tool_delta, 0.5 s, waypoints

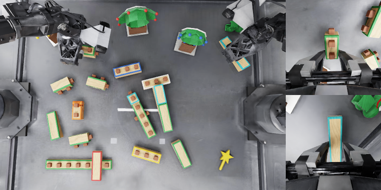R 321 663 208, 0 100 -1, 86 0 51, 31. L -206 667 217, -5 100 -2, -14 -3 -99, 31. Camera 712, 1 100 9, 100 -1 0

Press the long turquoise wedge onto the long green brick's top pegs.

R503500475500500499469 L515547438503505501469
